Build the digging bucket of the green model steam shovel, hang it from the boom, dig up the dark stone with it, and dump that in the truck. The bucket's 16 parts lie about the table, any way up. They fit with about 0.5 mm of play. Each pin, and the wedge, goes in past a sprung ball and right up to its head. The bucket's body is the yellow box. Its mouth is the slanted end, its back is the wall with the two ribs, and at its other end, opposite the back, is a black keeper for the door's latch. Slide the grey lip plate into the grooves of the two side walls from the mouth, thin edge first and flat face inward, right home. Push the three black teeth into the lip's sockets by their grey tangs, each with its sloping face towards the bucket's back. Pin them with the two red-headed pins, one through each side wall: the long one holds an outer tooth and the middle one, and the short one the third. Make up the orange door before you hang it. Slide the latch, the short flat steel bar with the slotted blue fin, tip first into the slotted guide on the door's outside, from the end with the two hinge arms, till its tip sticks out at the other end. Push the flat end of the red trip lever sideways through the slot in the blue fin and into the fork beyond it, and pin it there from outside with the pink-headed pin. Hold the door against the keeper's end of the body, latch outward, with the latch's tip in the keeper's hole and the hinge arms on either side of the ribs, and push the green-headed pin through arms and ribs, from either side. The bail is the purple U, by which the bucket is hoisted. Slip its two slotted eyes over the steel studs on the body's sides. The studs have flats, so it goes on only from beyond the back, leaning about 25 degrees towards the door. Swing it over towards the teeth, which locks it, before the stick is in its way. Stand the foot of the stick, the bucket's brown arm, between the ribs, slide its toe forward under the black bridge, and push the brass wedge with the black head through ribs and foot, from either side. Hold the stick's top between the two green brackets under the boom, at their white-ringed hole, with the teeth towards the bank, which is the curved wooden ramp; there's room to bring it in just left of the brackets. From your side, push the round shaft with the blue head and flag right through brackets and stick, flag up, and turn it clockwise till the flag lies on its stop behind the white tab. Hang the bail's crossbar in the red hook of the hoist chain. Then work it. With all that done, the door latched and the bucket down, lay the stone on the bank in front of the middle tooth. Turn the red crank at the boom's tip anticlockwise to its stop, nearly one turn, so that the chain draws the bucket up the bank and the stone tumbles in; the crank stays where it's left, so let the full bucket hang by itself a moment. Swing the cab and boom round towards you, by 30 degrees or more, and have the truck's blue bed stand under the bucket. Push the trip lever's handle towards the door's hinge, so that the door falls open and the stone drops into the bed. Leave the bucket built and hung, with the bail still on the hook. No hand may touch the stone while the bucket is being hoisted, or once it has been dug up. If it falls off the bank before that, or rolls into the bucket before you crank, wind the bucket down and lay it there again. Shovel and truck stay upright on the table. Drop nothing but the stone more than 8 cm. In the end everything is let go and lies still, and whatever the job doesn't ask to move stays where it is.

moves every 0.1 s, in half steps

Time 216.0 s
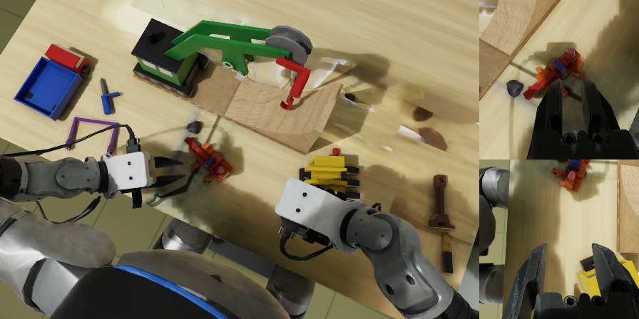C577 R521650266450581529537490592043e566609216 L476658283584553515512509401017e418597269

R570508507483478466500 L482476499500536520500
R571508509483478466500 L492482501500536520500
R572508511483478464500 L497488503500538520500
R576512520483478464500 L508496503501538519500
R578516530485478463500 L513504505502536521500
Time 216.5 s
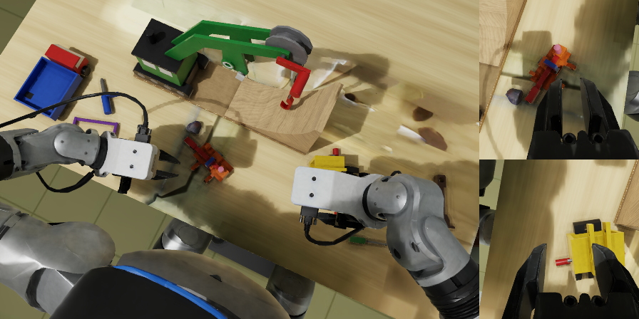C577 R534651267467594509515495599043e566603224 L476655283576565492482508402017e418593268

R576524546487482469500 L522512506503532518500
R575528555488486472500 L525518507505528517500
R570528558490488476500 L525518507504524516500
R552516537495494483500 L532522510505528517500
R534504518500500489500 L541526511506532519500
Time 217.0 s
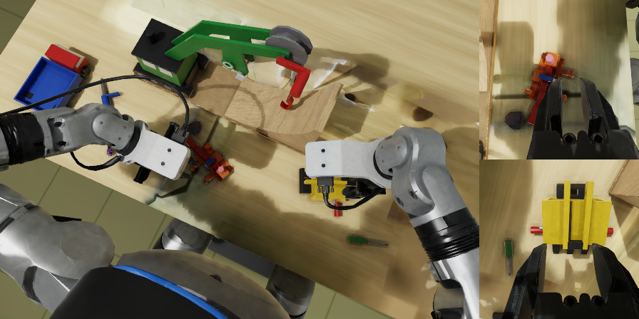C577 R546657276481598498503503600043e563603234 L483659282563573475459505409017e422600275

R518494508502504495500e502480504 L544528512506534519500
R513492510503504497500e502476504 L534526514506528519500
R509494507 L528520514506522515500
R507496506 L516510513506512508500
R508492510 L514506512504510505500
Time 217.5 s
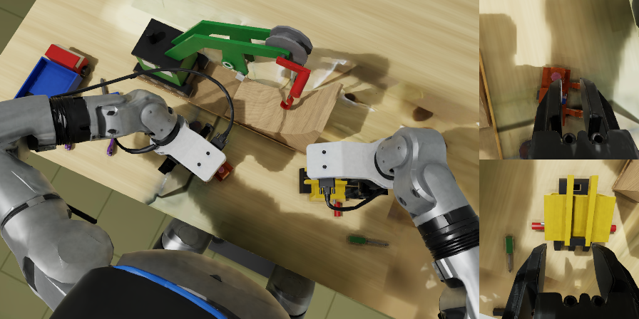C577 R547657275483598497502503600043e563601235 L490665283549580466442501419017e431607284

R509492511504504498500 L515504511504510505500
R509492511504504498500 L521504509504510505500
R507490512506504498500 L517504510504510505500
R507490512506504498500e499482503 L517504510503510503500
R507490512506504498500e500480504 L517502510503510503500
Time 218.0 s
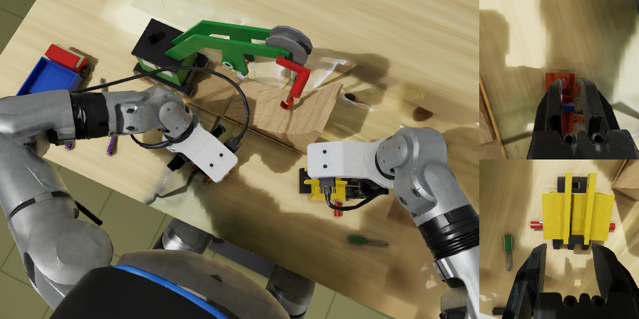C577 R547657276484599498502503600043e563600235 L493667283542583462435498424017e436609287

R508492508 L517500510505508502500
R505494507 L513498510504506500500
R506492510 L508496510
R507490512 L508492508
R507490512 L509490507
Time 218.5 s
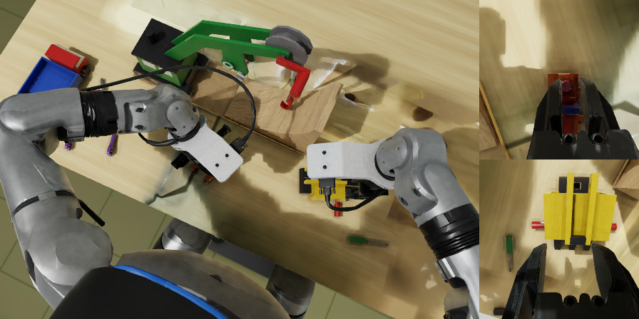C577 R547657275484599497502503600043e563599235 L493668284538584462433497425017e438610288

R507490512 L509490505
R507490512 L509490505
R507490512 L509490507
R507490512 L509490505
R506492510 L509490505
R505494507 L509490507
R504496505 L509490507
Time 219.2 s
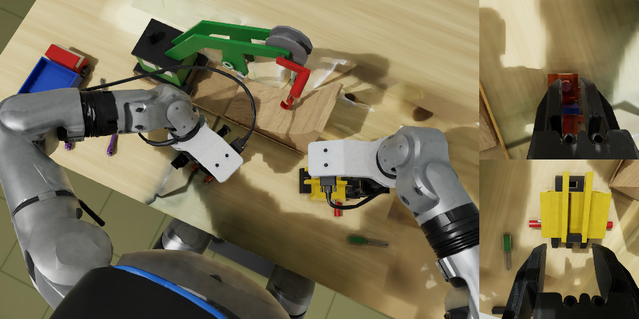C577 R547656276484599499503502600043e563599235 L493668284538584462433497426017e438610288

R502496504 L509490507
R502496504 L509490507
R502496504 L509490507
L509492505
L506494504
L503498503
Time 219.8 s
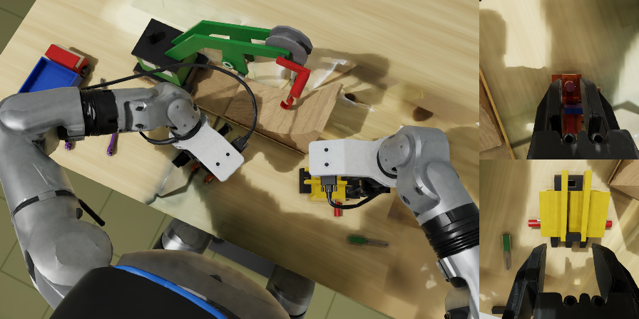C577 R547656276484599499503502600043e563599235 L494667284539584463433498426017e438610288

hold
hold
hold
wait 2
R495512504501500497500 L502512499500502500516
R490522506 L501524497501504502516
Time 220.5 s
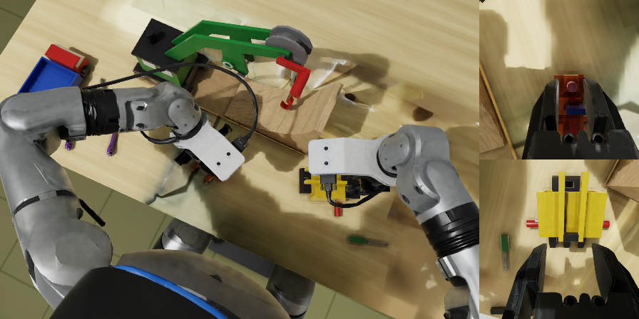C577 R547656277484599500503501600043e563599236 L495668284540584462432499426027e439610288

R492522506502500495500 L499522498501504502510
R500524500 L497522497
R503524497 L497522497
R499526498 L498524496
R501518497 L497516499
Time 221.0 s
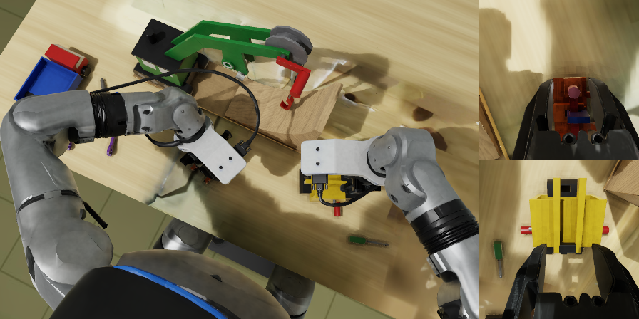C577 R546660278485599501504499600043e563601237 L495672284539584462431499427033e440613288

R501518497 L497514497
R503520497 L497516497
R503524497 L498520494
R501520497 L498518496
R500514496 L497512497
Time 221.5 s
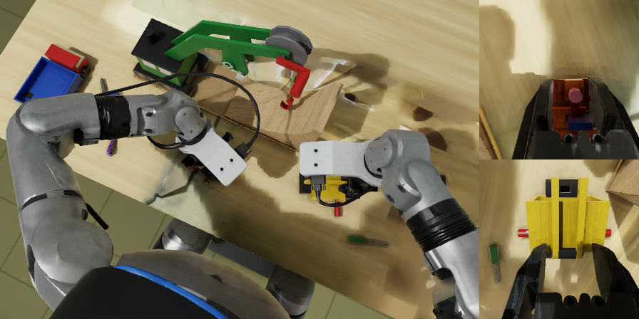C577 R546663278485599501504499600043e562602237 L496675284539584462431499427033e441614288

R500510496 L497508497
R502508495 L496506495
R502508495 L496504495
R502506495 L496504495
R502506495 L496504495
R502506495 L496504495
R503506497 L496504495
R503506497 L496504495
R503506497 L497504497
R500506496
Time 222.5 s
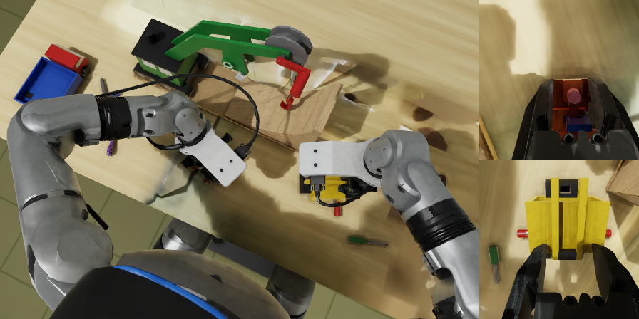C577 R546663278485599501504499600043e562602237 L495676284538584462431499427033e441614288

R500506496
R500506496
R503506497
R501506497
R501504497
R500504496
R500504496
R501504497
R503504497
R503504497
R501504497
R503504497
R503504497
R500504496
R502506495
R504508494497500497500
R504508494
R502506495
R501504497
R501504497
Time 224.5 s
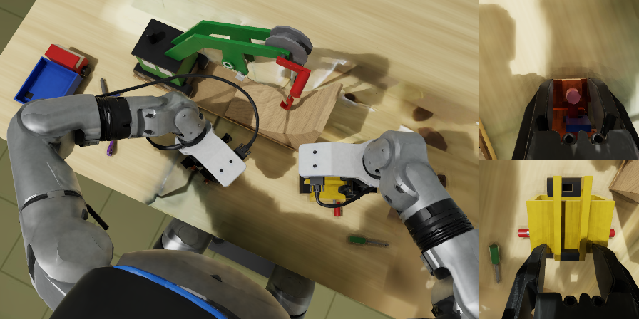C577 R546664278486599500504500600043e562603237 L495676284538584462431499427033e441615288

R501504497
R501504497
R501504497
R501504497
R501504497
R501504497
R501504497
R501504497
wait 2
R501504497
R499502498
hold
R499502498500500500473 L500498500500500500475
R499502498500500500474 L500500500500500500475
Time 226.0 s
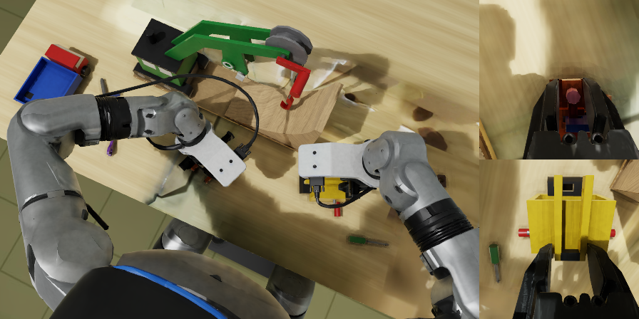C577 R546664278487599500503500600030e562603237 L495676284538584462431498427019e441615288

R499502498500500500484 L500500500500500500486
R501502497498500501490 L500500500502500499492
R501502497498500501490 L500500500502500499492
R501502497500500500490 L500500500500500500492
hold
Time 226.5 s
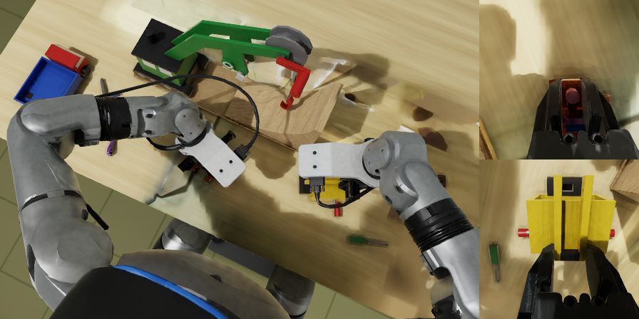C577 R546664278487599500503500600028e562603237 L495676284538584462431499428017e441615288

hold
hold
hold
hold
hold
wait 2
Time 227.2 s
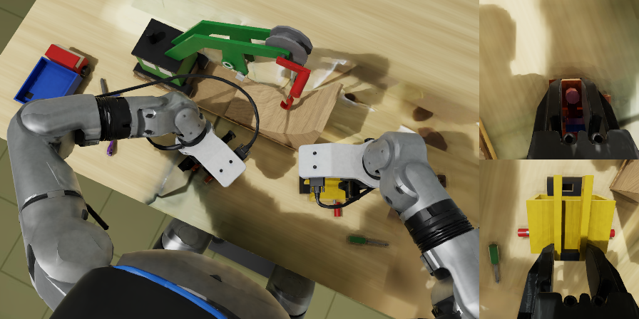C577 R546664278487599501503500600028e562602236 L495676284538584462431499428017e441615288

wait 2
R503474497503502501490
R505448491506506504490
R506444484518512512490
R498450486530514520490
R501462482537518521490
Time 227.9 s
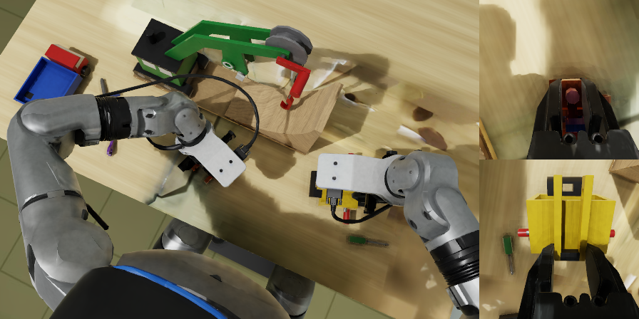C577 R551658272483598510514492599028e566598227 L495676284538584462431499428017e441615288

R498462484540516522490
R498462486542516522490
R496460486542516522490
R497460488542516522490
R497460488542516522490
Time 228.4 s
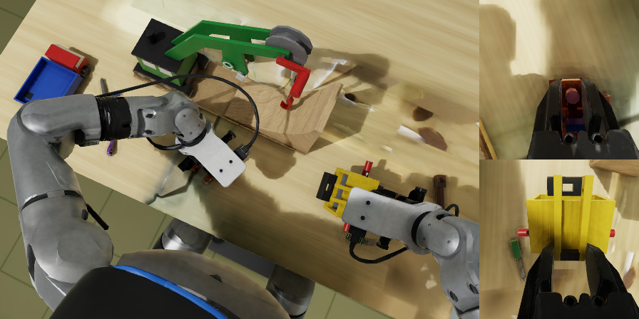C577 R553654266476589538532471590028e566592208 L495676284538584462431499428017e441614288

R498464490542518523490 L504470500500498500490
R499466492544518523490 L510442498499496498490
R497468497542516522490 L534424488493490488490
R499472498537516521490 L557426481487484479490
R501478502531514517490 L557440481487482479490
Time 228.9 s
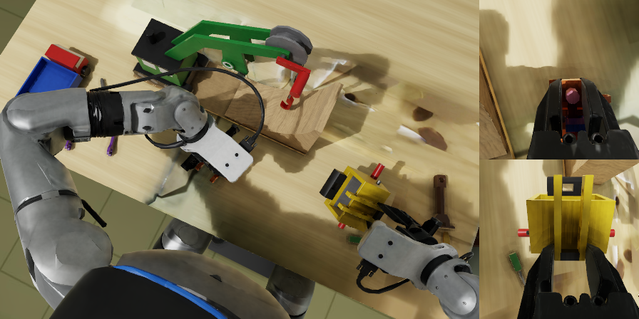C577 R553650262471573562548455575028e563586200 L499666283544582463437499422017e440611288

R504482500528516516490 L561440485489480479490
R506484498528516516490 L565436484488480477490
R506486498525514513490 L559440486489482479490
R506488498527514513490 L560438483488482477490
R506490498528516514490 L564434482488480477490
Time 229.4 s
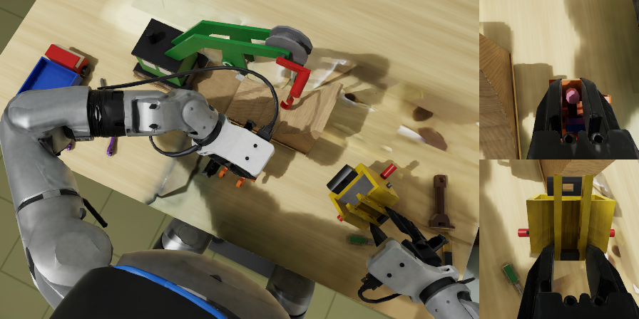C577 R554649262473558577560448561028e563587198 L510656281560572466451500413017e441610289

R504492498526516515490 L558438484489482479490
R503492501526516515490 L558436484489480479490
R503494503528516514490 L563434485488478477490
R501496502525514513490 L558438482488482477490
R503496501526516515490 L558436484488482477490
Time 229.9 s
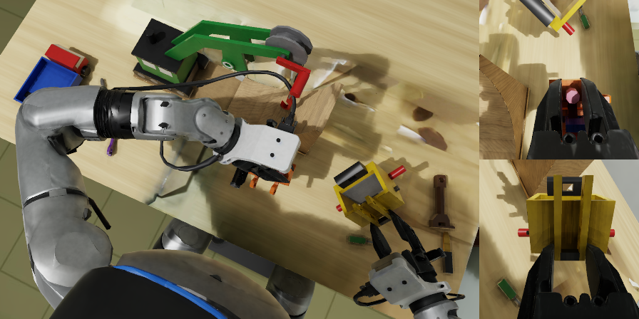C577 R555649262478541588571444543028e564593198 L522645278574560471465498406017e445612290

R503496503528518514490 L561432485490480476490
R503498501525516513490 L554436484489482479490
R505498502525516513490 L555434486489480479490e531518502
R505498502526516515490 L559432486488478477490e539522501
R503498501524514516490 L555434486490482476490
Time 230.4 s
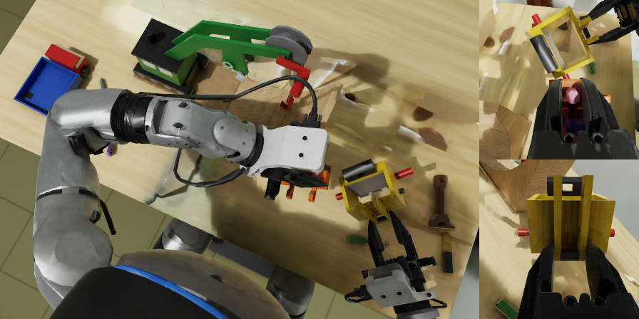C577 R555650263486523596580446525028e564601198 L534634275586547479480494402017e452615291

R503496503525514513490e492546490 L553438491491480478490
R505498502525516513490 L554440490489480479490
R504496505525516513490 L556440488489480479490
R506490504518510508490 L536454498493486483490
R503492501514506507490 L534472499497492488490
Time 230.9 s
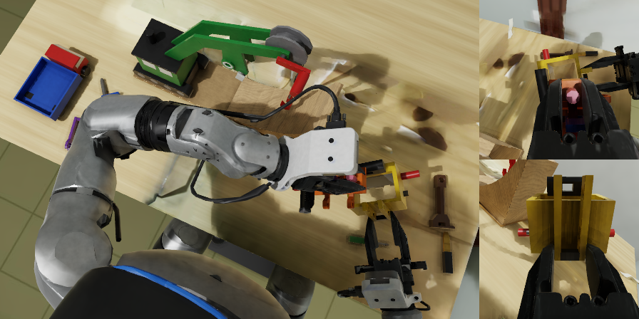C577 R556651264494508600586449509028e562610196 L543627273592538488492489401017e461618290

R502496499512506508490 L535484501499496492490
R500496500513508510490 L540488496499498492490
R502496499512506508490 L532492499501496493490
R502496499509506507490 L528490499501498493490
R502496499509504505490 L525488498501498493490
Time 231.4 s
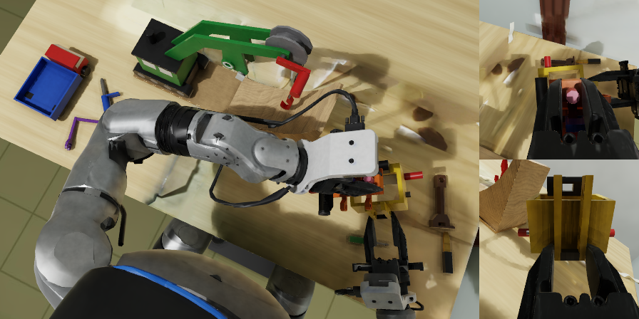C577 R556651265498501600587451502028e561614196 L549627272593536490493488401017e466619289

R502496499507504506490 L523486499501500493490
R500498500508504508490 L523486497501500493490
R499498498508504508490 L523486497501500493490
R499498498507504506490 L517486495500500494490
R499496498504502505490 L512484497500500494490
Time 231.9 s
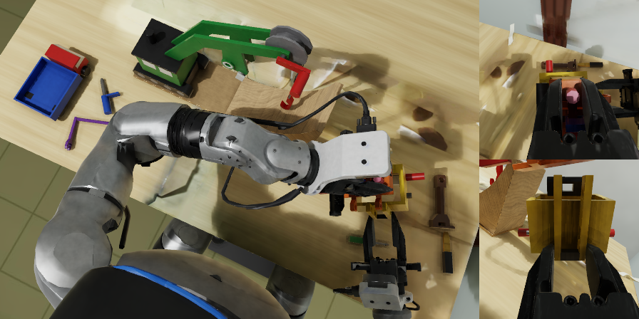C577 R556651265500498600588453498028e560616196 L553628272593536490494488401017e469619288

R499496498 L507482497501500493490
R499496498 L507480497501500493490
R499496498 L507480495501502493490
R499496498 L507482495501502493490
L505482496501502493490
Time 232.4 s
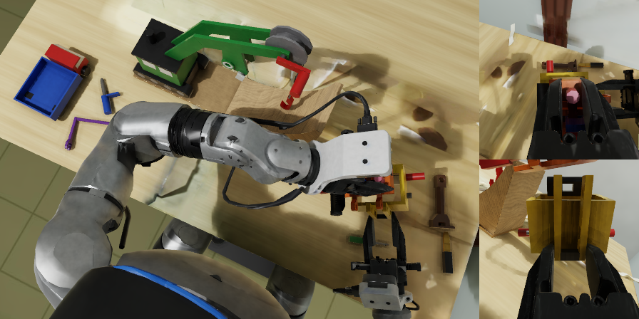C577 R556651265500497600588453498028e560616196 L553628272593536491495488401017e469619288

L505482496501500493490
L505482496500502494490
L505482496500502494490
L504482494500502494490
L505482496501500493490
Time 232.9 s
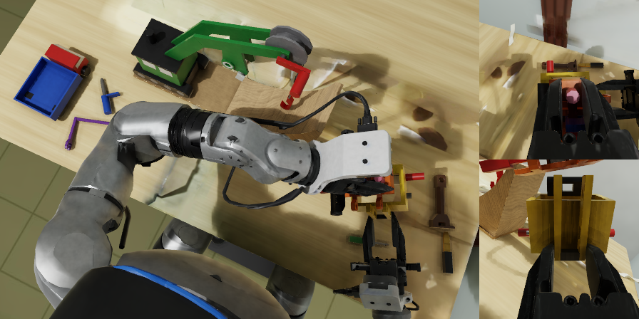C577 R556650265500497600589454498028e560616196 L553628272593536491495488401017e469619288

L505482496501500493490
L506482493500502494490
L506480493500502494490
L504482494500502494490
L504482494500502494490
L504482494501502493490
L504482494500502494490
L504482494500502494490
L506482493500502494490
L504482494500502494490
L504482494500502494490
L504482494500502494490
L504482494501502493490
L504482494501502493490
L507478491501502491490
L508474488500502489490
L509472485499502487490
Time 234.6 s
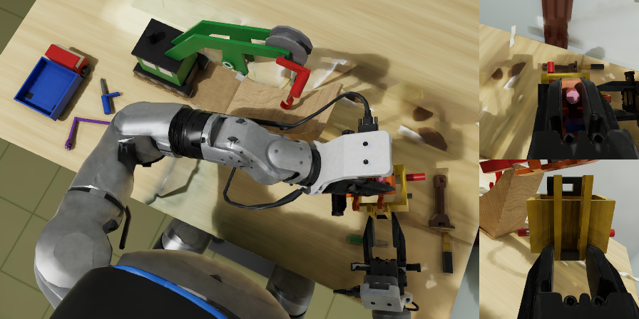C577 R556650265501497600589455498028e560616196 L553628272593535491495488401017e470619288

L510470483499502487490
L507474486500502489490
L505478491501502491490
L506484493501502491490
L508490494500502494490
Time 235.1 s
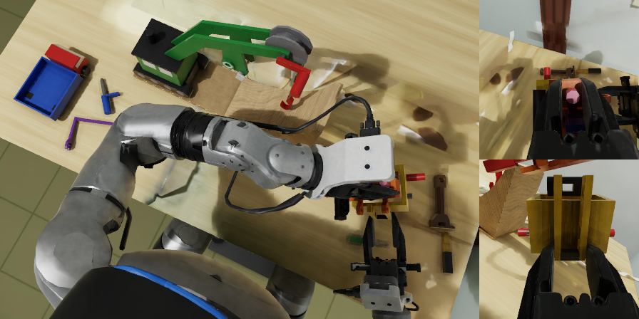C577 R556650265501497600589455498028e560616196 L554627271594533490494488401017e470619288

L510494494500502494490
L510498494
L508492494500500494490
L507488495500500494490
L505486496500500494490
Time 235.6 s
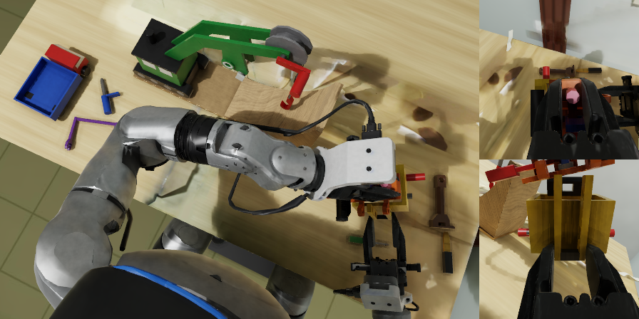C577 R556650265501497600589455498028e560616196 L555628270594533490494488401017e471620287

L505486496500502494490
L505486496500502494490
L505484496500502494490
L505484496500500494490
L505484496500500494490
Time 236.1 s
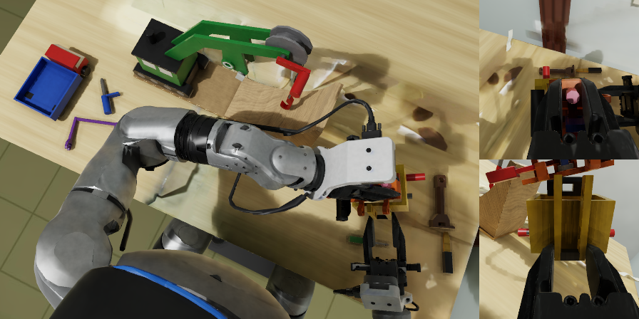C577 R556650265501497600589455498028e560616196 L555628271594533490494488401017e471620287

L505484496500500494490
L504484494500502494490
L504484494500502494490
L504484494500502494490
L504484494500502494490
L504484494500502494490
L503486497
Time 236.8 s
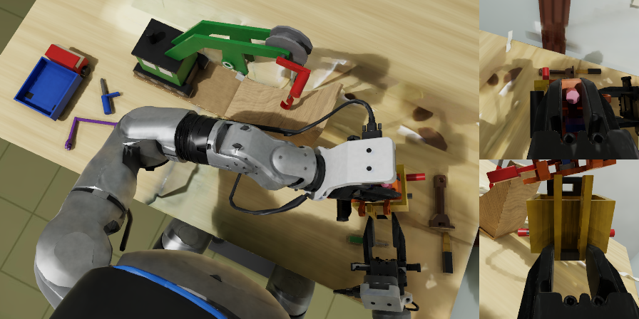C577 R556650265501497600589455498028e560616196 L555628270594532490493488401017e471620287

L503486497
L503486497
L503488497
L503488497
L503488497
L503488497
L503488497
L501488497
L501490497
L502494499
L500496500
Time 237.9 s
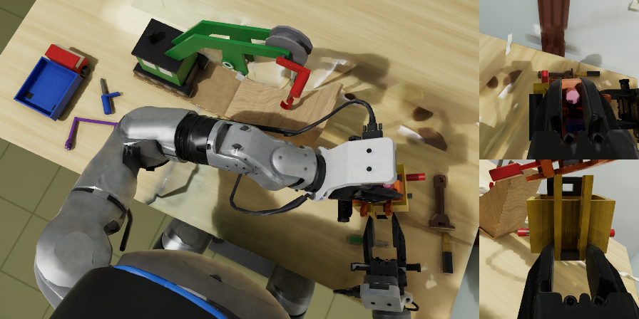C577 R556650265501497600589455498028e560616196 L556627270595531489493488401017e471620287

L500496500
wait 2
L499502503503498501490
L499508503503498503490
L499510503
L498510501
L498508501
L501506502
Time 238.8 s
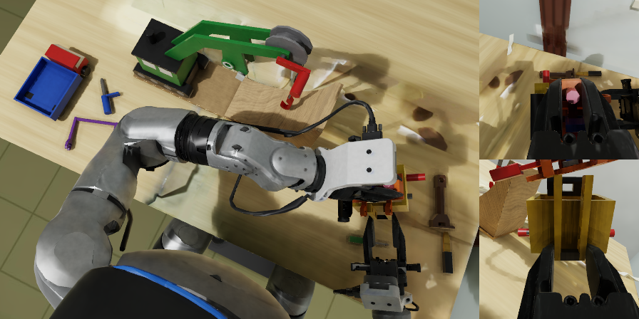C577 R556650265501497600589455498028e560616196 L556627270595531490493489401017e471620287

L504504500
L507502501
L507500501
L505500502
hold
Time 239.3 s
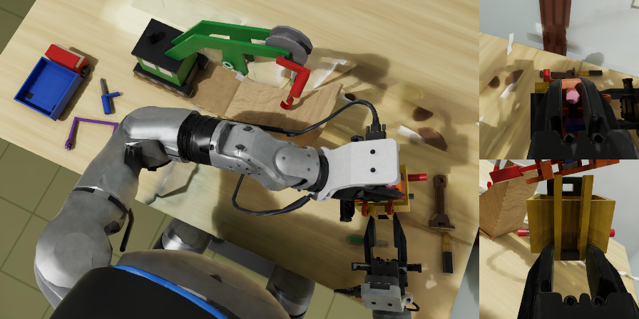C577 R557650265502496600589455497028e560616196 L556628270594532490493489401017e472620287

L504502500499500509490
L508504499501500517490
L509508501500500522490
L509508501498502522490
L509508501498502522490
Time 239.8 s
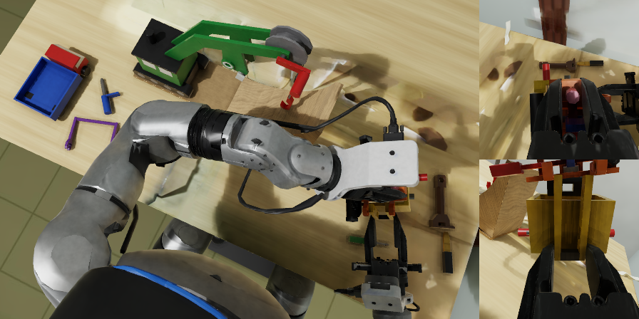C577 R557650265502496600589455497028e560616196 L558629270589544490493491401017e476615287

L509508501498500522490
L506510500498498516490
L504512498499498507490
L502510499
L503512503
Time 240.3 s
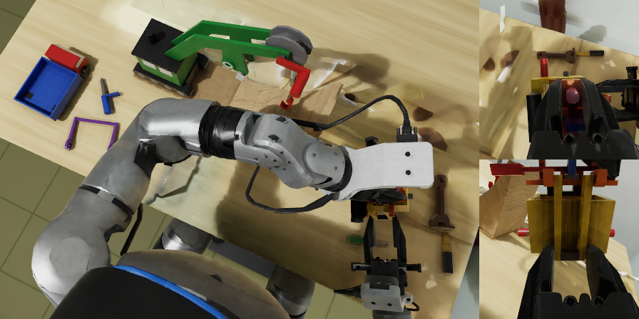C577 R556650265501497600589455498028e560616196 L558631270585551489494490401017e479613287

L506514504
L506510504
L504508509
L504506516
L504506514
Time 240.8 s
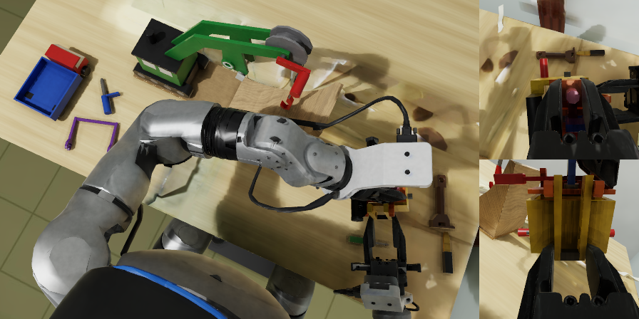C577 R556650265501497600589455498028e560616196 L559633270585551488493490401017e479613287

L504506514
L501502508
L501502508
L500502506
L500502506
L500502506
L500502506
L500502506
L500502506
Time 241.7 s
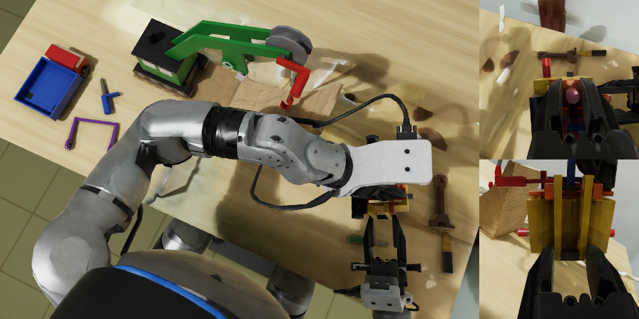C577 R556650265501497600589455498028e560616196 L559633271585551489493489401017e479613287

L500502506
L500502506
L500502504
L500502504
hold
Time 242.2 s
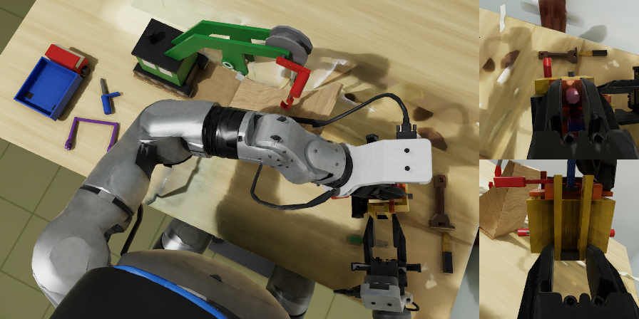C577 R556650265501497600589455498028e560616196 L560633271585551489493489401017e479613287

hold
L493484503500500500514
L484466502500500500511
L476450499500502500508
L470448491
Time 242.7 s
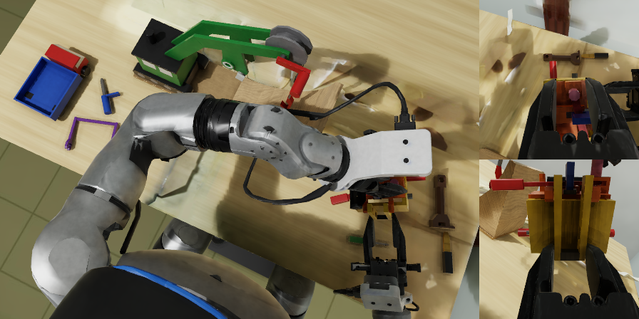C577 R556650265501497600589455498028e560616196 L557627273586550491495490401027e477611288

L448464489
L427480487501504502500
L428490483501506502500
R522488510504506498490 L452522468503510503500
R543476519506512498490 L473552461504510505500e488550488
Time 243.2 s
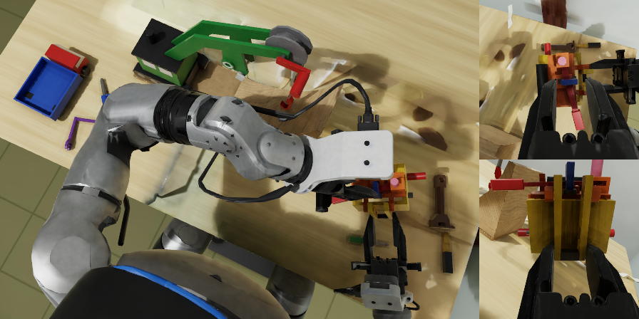C577 R557649266502496600589454497028e560616197 L545626271585551489493491401027e469612291

R555472523506516498490 L485568465504508505500e495556483
R561466511506520498490 L491570467507506506500
R562464498506520500490 L494572470509506505500
R560460494508520499490 L494572466506506504500
R554458479508520499490 L497574467508506503500
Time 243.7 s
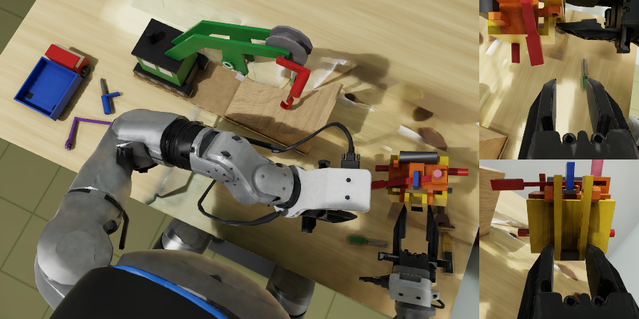C577 R569643267513492599587454484028e562612197 L544641265583554489491494401027e468623287

R552460463508520499490 L495576463508508503500
R545460457508520499490 L498574464506508504500
R529470475508512499490 L506576467506506504500
R516480491506506498490 L515574468504506505500
R506490500 L518570471504506505500
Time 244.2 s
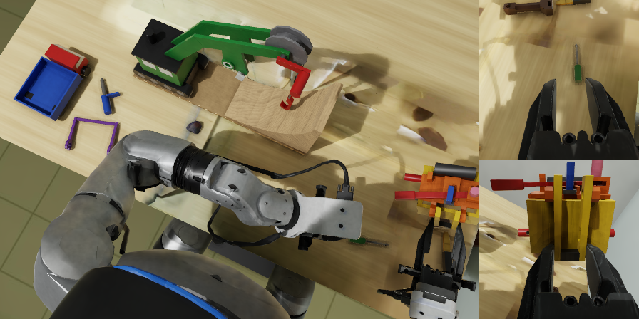C577 R575638261522489597585454475028e562608195 L545656258582556488487497401027e469630282

R506494500 L511550480503504503500
R506494500 L515540483
R506496500 L517534484
R506496500 L521532483
R506496500 L514530488
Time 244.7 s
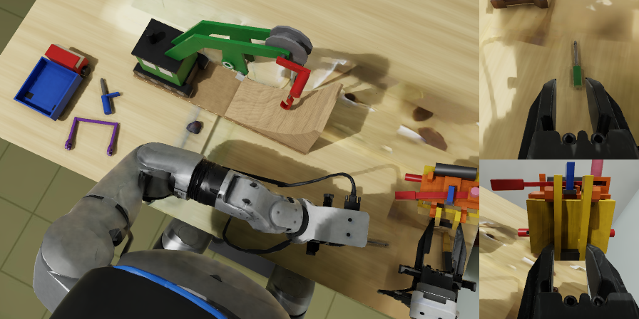C577 R575638261522489597585454475028e562608195 L550664256582557488487498401027e472633278

R504496500 L512524486
R504494500 L509520485
R504496500 L508518484500504504500
R504496498 L506518484
R504496498 L506518484
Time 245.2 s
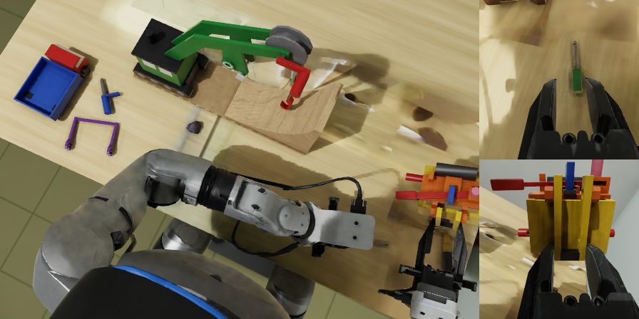C577 R575638261522488597585454475028e562608195 L552667256581558488487498401027e475633276

R504496498 L505514487
R504496500 L503510486
R504498500 L499506487
L497504488
L496504486
